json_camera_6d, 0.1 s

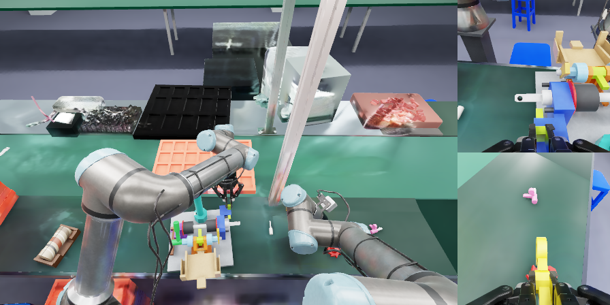R 383 312 924, 61 58 54, 30 46 -84, 18. L 1 212 997, 6 100 8, -100 6 -6, 14. Camera 974, 0 -68 -73
{"right": {"position": [0.383, 0.312, 0.924], "rotation": [0.736, -0.669, -0.102, 0.301, 0.459, -0.836], "gripper": 0.018}, "left": {"position": [0.001, 0.212, 0.997], "rotation": [0.064, 0.073, -0.995, -0.996, 0.061, -0.060], "gripper": 0.014}}

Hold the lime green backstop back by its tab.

{"right": {"position": [0.359, 0.307, 0.922], "rotation": [0.719, -0.695, -0.016, 0.392, 0.425, -0.816], "gripper": 0.000}, "left": {"position": [0.001, 0.212, 0.998], "rotation": [0.064, 0.073, -0.995, -0.996, 0.061, -0.060], "gripper": 0.000}}
